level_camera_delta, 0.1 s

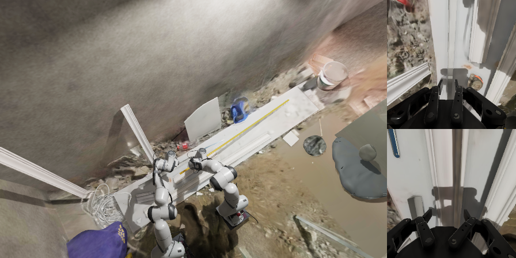R -63 2333 579, -22 96 -16, 57 0 -82, 88. L -340 2227 529, -26 95 -15, 55 2 -84, 36. Camera 2371, -3 92 39, 100 3 0

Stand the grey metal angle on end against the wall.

R501501501500500500500 L496515515496505502500
